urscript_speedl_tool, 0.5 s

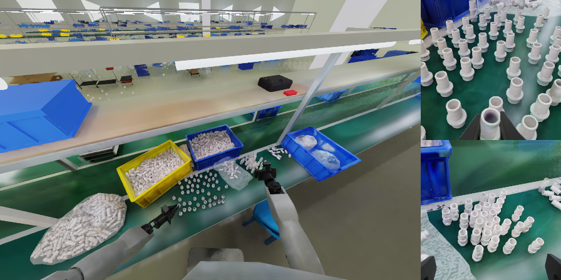R 378 752 438, 10 44 89, 99 -17 -3, 89. L -224 913 231, 65 29 70, 73 0 -68, 16. Base. Camera 981, 0 72 69, 100 -1 0

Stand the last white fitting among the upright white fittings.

speedl(in_tool([0.000, 0.000, 0.000, 0.00, 0.00, 0.00]), a=5) # right
rq_move(3) # right
speedl(in_tool([-0.032, -0.004, -0.001, 0.00, 0.00, 0.01]), a=5) # left
rq_move(255) # left
set_base([0.000, 0.000, 0.000])
